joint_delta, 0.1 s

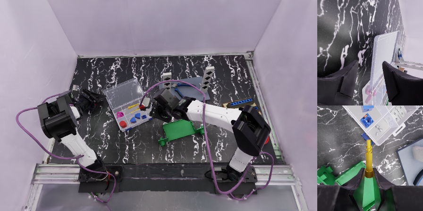R joints 53 97 68 -25 -3 -25, 253 25 97, 32 49 -81, 94 -24 22, 15. L joints 28 107 40 29 48 -42, 391 351 46, 81 -41 -41, 21 -45 87, 45. Camera -186 13 939, 51 2 -86, 1 -100 -2

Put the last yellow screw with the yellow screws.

R489564575501453423485 L500500500500500500501
